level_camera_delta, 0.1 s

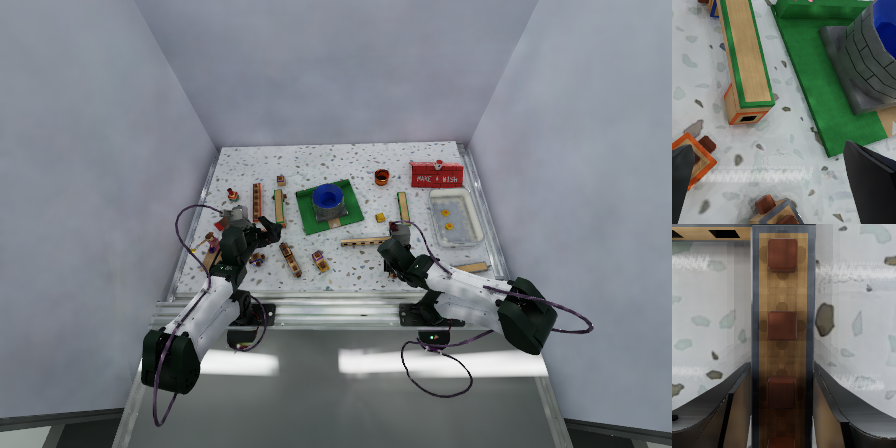R 153 904 389, -5 71 71, 100 0 6, 31. L -276 821 481, 19 31 93, 91 -40 -6, 86. Camera 932, -4 86 51, 100 5 0

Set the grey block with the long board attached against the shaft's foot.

R501461499496499495469 L500500500
